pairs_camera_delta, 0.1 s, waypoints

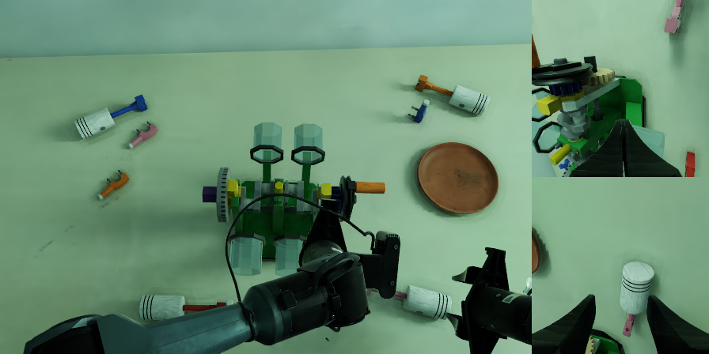R 297 187 762, -15 8 99, -23 97 -11, 51. L 78 109 735, 1 -3 100, -10 99 3, 0. Camera 855, -1 -44 -90

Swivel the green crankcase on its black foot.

R: position x=-3 y=+14 z=+8 rotation rx=-2.0 ry=-0.6 rz=+1.0 grip=+1 | L: position x=+9 y=+12 z=+9 rotation rx=-0.4 ry=+0.8 rz=+0.5
